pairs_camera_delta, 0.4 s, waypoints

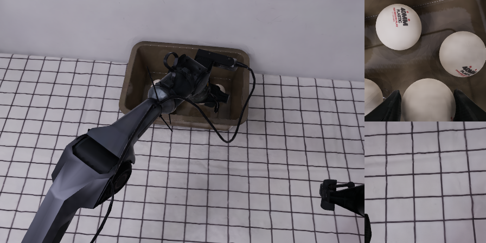R 326 135 700, 4 2 100, 100 9 -4, 100. L 50 -64 928, 16 13 98, 94 28 -19, 39. Camera 815, 0 -51 -86

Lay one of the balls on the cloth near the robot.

R: position x=+0 y=+0 z=+0 rotation rx=+0.0 ry=+0.1 rz=-0.1 grip=+1 | L: position x=-8 y=+1 z=-87 rotation rx=-1.7 ry=+0.5 rz=+1.6 grip=-4
